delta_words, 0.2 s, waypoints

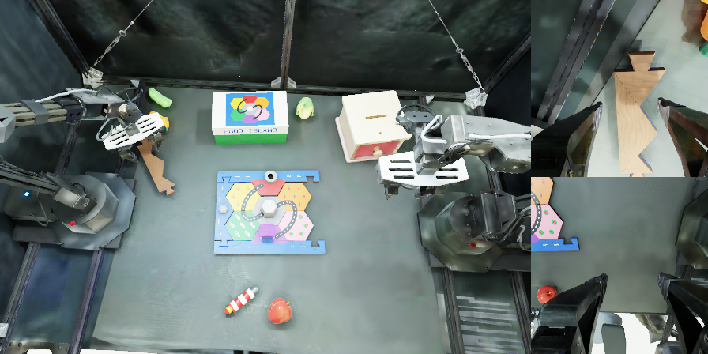R 283 656 258, 0 100 0, 100 0 -1, 50. L -317 860 457, 0 100 0, 87 0 50, 55. Camera 890, 1 91 41, 100 -1 0

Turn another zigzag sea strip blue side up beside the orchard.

R right 0 tipaway 0 open 1 L down 8 near 1 cw 1 open 1
